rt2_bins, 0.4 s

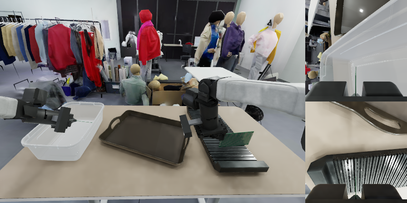R 394 -276 106, 13 -29 -95, 99 0 13, 1. L 538 367 83, 60 -56 -57, -62 14 -78, 1. Camera -16 17 477, 89 -4 -46, -3 -100 3

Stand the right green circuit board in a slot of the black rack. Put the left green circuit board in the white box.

0 128 127 124 129 130 129 255 128 127 126 128 128 128 114
